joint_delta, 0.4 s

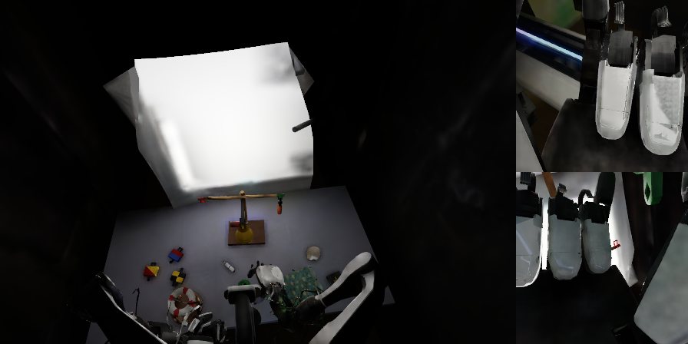R joints -51 -71 23 61 82 -93, 285 -8 98, 11 91 -39, -99 12 0, 64, tips 42 112 68, 44 22 77, 27 72 3, 40 72 -13, 54 69 -27. L joints 89 -52 38 -128 55 -26, 184 124 76, 60 -38 -70, -53 -85 1, 38, tips 30 -95 68, 27 -31 71, 28 -67 7, 43 -64 -4, 59 -60 -15. Camera -71 -33 1175, 65 -4 -76, -9 -100 -3

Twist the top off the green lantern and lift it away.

R495480516501511503505i500501500 L500500500500500500498t500500500i500499500
